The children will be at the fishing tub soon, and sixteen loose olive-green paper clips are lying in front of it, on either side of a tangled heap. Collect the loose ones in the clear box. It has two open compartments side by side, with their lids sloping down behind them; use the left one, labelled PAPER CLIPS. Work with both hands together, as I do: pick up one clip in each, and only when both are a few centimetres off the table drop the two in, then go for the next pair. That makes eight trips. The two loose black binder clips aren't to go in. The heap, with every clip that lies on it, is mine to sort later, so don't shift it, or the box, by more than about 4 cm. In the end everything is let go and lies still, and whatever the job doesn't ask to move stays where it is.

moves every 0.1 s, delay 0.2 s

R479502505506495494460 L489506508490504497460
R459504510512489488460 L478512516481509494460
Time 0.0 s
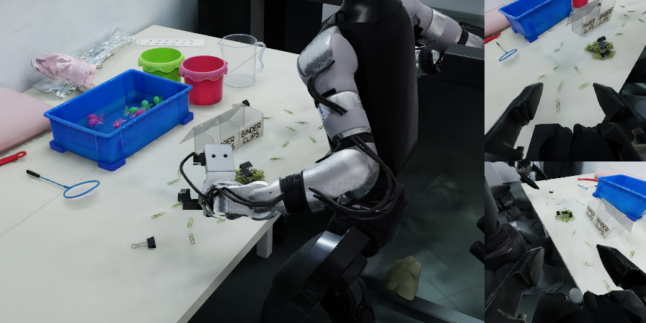C531 R550670572424543451445498584080e611631563 L486675499474552581596517521080e540636458

R450513511521482479470 L479521517471513490470
R455523510525480473490 L487530510466513488489
R467537508527480470500 L496534502467511488500
R477547506526481470500 L500533499470510489500
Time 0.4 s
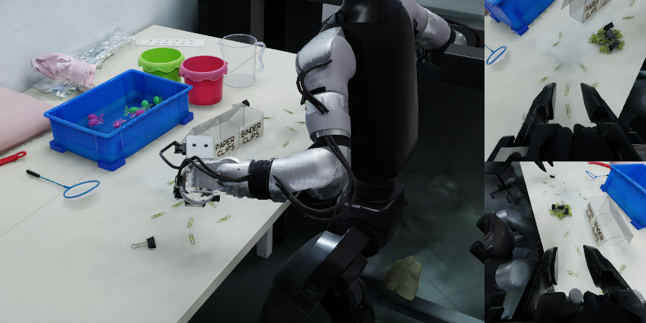C531 R535671576440562449431492572038e603634577 L480679504487570570599514505039e529635458

R493553503521485474500 L503530496477507491500
R502553503516489479500 L502526494481506493500
R507541501509494487500 L502520493489503496500
R504526503506497495500 L500514495494501498500
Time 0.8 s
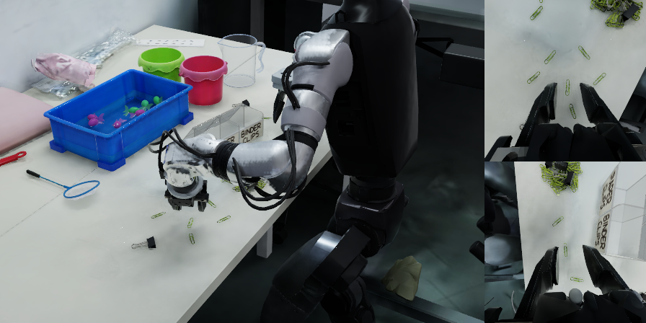C531 R525686577475589461414499551037e583637592 L479689506504590543599500489037e515635462

R502515504503499499500 L500511496
R498510504 L498509499
R497505503 L498507499
R498503504 L499506498
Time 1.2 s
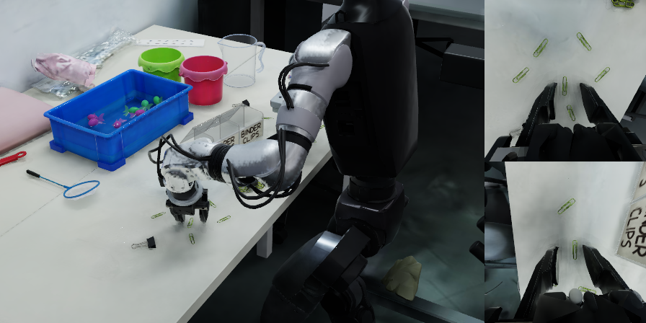C531 R527693577482591463413502549037e580639592 L480693505507592539599498488037e513636464

R500503504 L501506497
R500503503 L501505498
R500503503 L501505497
R500502503 L501505497
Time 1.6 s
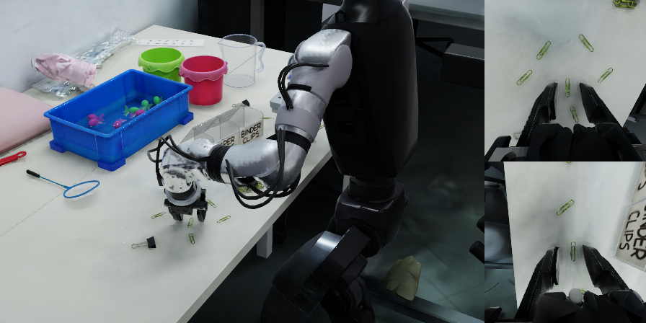C531 R526694577481591463412501548037e579639591 L479693505506591540599499486036e513636464

R500503503 L501505497
R500503503 L502505497
R500503503502501500463 L502504497498499500464
R500502503502501500463 L502503497498499500464
R501502504502501499477 L500504496498498500477
R499501506503502500495 L497504496498497501500
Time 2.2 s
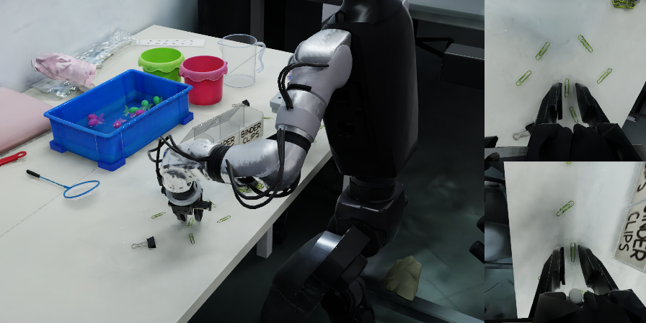C531 R527694576482591462412502547005e579639591 L480693505508591540599498485005e513636464

R499501506503502500495 L497504496498497501500
R499501506502502500495 L497503496498497501500
R497485506501502501495 L498484502498498501496
R496468505500503502495 L499466508
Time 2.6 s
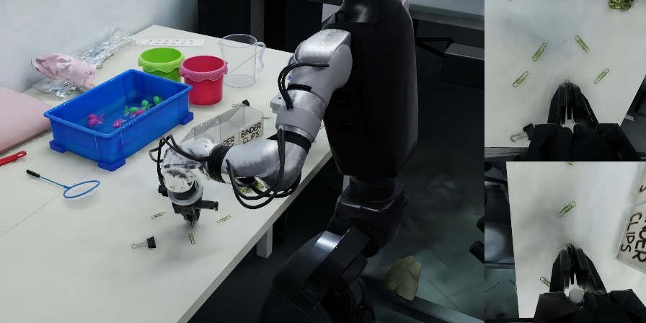C531 R527694576481591462412502547006e580639592 L480693505508591540599498485006e513636464

R484451503494507507495 L503452533504504500496
R471444498487511513495 L504449556509507499496
R462452498484513515495 L508460569512509498496
R458460498485513515495 L514473571511510496496
